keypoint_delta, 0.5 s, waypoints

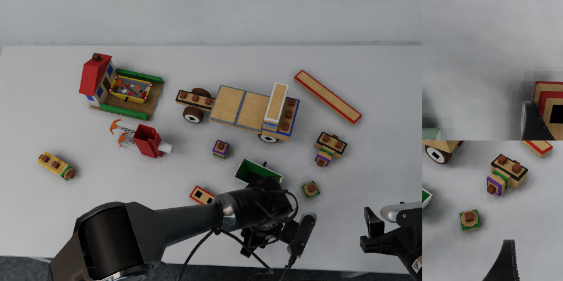R 273 681 164, -9 64 76, 99 -1 13, 57. L 58 820 161, -1 100 -1, -50 -2 -86, 31. Camera 849, -5 91 41, 100 6 0

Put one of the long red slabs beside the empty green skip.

R501500500503500500494501499 L501498498517501528485500474
